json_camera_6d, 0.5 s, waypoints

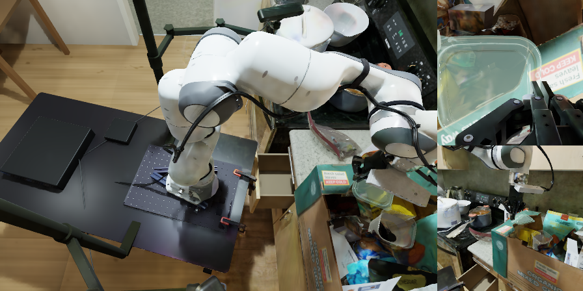R 422 97 771, -12 43 90, -91 -41 7, 6. Camera 1513, 0 -48 -88
{"arm": {"position": [0.422, 0.097, 0.771], "rotation": [-0.400, 0.804, -0.439, -0.908, -0.412, 0.074], "gripper": 0.006}}

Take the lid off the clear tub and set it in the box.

{"arm": {"position": [0.360, 0.068, 0.797], "rotation": [-0.428, 0.788, -0.443, -0.891, -0.449, 0.063], "gripper": 0.000}}
